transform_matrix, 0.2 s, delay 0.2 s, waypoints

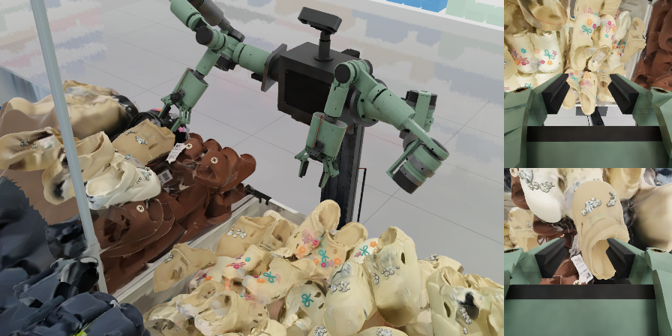R 449 -280 1298, 49 -32 -81, -10 -95 31, 55. L 388 289 1301, 19 -10 -98, 13 -98 13, 55. Camera 1489 1050 2248, -61 -55 -56, -67 74 0
right matrix: 0.867 -0.102 0.487 0.449 0.068 -0.945 -0.319 -0.280 0.493 0.310 -0.813 1.298; gripper: 0.055
left matrix: 0.973 0.132 0.188 0.388 0.153 -0.983 -0.102 0.289 0.171 0.128 -0.977 1.301; gripper: 0.055

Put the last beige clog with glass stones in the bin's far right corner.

right matrix: 0.861 -0.123 0.494 0.444 0.066 -0.935 -0.348 -0.344 0.505 0.332 -0.797 1.343; gripper: 0.056
left matrix: 0.974 0.135 0.184 0.387 0.155 -0.983 -0.097 0.289 0.168 0.123 -0.978 1.299; gripper: 0.056
